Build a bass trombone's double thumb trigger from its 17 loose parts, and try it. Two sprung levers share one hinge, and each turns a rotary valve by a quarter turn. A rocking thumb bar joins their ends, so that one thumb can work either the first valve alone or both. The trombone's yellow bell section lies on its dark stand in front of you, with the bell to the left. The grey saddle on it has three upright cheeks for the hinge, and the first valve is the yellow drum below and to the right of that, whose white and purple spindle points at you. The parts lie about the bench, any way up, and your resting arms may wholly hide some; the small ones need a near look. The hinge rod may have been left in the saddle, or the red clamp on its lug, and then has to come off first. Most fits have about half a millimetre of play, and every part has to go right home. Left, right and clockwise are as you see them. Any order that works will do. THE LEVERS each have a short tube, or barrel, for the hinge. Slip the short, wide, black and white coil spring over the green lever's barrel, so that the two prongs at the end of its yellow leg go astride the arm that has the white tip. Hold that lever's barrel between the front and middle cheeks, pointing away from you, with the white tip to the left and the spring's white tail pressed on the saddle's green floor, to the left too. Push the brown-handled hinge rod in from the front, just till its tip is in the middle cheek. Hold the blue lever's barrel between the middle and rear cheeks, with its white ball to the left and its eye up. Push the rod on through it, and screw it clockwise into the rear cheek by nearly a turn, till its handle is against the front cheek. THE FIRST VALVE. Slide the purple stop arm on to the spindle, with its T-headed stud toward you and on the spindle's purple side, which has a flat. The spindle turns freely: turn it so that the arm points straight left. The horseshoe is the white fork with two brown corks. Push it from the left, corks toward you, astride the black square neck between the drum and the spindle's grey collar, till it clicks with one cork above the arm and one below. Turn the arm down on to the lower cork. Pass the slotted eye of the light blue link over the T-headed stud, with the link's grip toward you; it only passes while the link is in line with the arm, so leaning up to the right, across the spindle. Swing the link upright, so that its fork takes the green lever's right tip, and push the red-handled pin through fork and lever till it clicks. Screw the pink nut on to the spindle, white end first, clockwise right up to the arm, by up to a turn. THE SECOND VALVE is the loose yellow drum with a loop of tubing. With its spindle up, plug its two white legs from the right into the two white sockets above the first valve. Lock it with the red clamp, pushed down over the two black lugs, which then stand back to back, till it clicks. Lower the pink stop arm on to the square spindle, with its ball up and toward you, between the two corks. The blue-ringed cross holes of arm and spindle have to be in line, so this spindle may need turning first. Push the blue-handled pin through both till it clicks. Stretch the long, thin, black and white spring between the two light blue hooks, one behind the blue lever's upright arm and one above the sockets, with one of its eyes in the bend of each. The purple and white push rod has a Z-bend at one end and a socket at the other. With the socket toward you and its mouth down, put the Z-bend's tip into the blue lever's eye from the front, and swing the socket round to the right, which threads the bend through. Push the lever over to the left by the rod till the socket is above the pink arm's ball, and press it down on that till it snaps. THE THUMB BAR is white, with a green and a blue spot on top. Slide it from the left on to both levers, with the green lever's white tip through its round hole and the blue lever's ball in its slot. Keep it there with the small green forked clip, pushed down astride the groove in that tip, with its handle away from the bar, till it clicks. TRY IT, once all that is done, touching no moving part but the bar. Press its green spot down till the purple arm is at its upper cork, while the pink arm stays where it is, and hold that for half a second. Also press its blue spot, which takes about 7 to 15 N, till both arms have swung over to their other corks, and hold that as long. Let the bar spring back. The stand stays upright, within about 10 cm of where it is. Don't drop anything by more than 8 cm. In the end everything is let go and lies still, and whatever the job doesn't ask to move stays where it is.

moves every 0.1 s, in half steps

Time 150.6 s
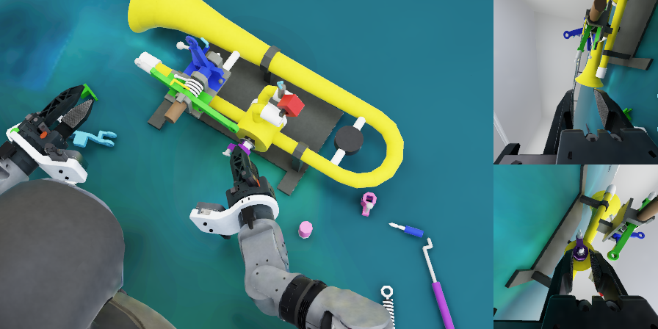C569 R496719340481532593462410523022e530681269 L444702354563500578516598487029e384674296

R505494502
R507494505
R508496512
R507496510
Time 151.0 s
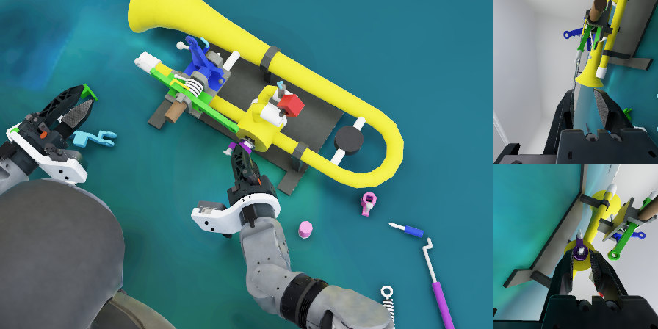C569 R497719340481532593461411523022e530681269 L444702354563500578516598487029e384674296

R508496512
R508496512
R507496510
R509494509
